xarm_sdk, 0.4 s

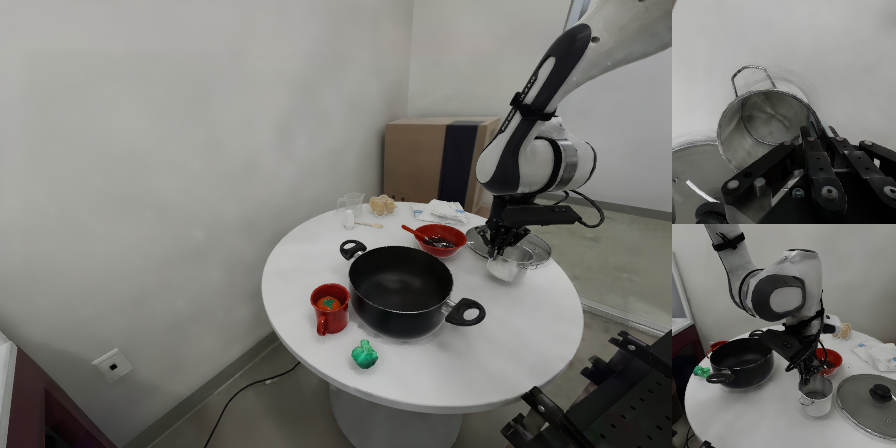R 484 -183 87, 1 1 -100, 42 91 1, 5. Camera 137 403 501, 82 -33 -47, -40 -91 -7
arm.set_servo_cartesian([484.5, -183.3, 86.5, 179.3, 0.4, 154.9])
arm.set_gripper_position(48)

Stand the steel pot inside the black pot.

arm.set_servo_cartesian([484.7, -107.7, 174.1, 179.9, -0.3, 167.1])
arm.set_gripper_position(2)
